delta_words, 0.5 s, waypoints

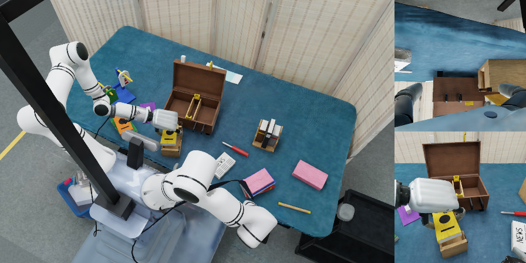R -22 1093 506, 7 50 86, -100 0 8, 98, tips -5 68 144, -12 154 151, -15 87 76, -34 78 72, -51 80 66. L -113 1063 643, 8 99 -13, 99 -9 -7, 63, tips 5 81 136, 19 137 151, 21 87 84, 37 78 73, 54 80 67. Camera 1155, 1 85 53, 100 -1 0

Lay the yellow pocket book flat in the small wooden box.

R right 0 open 6t500501500i500499500r500500500 L right 8 down 4 near 4 tipright 2 close 48t500500500i500500500
